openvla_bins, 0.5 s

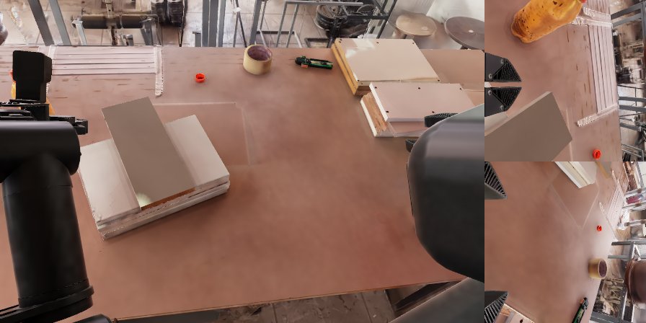R 378 -65 790, -68 -11 72, 66 -52 54, 103. L -352 -78 747, -7 -17 98, 99 6 9, 5. Camera 728, 11 -59 -80

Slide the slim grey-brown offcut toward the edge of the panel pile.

128 128 128 128 128 128 255 129 121 136 126 127 128 0
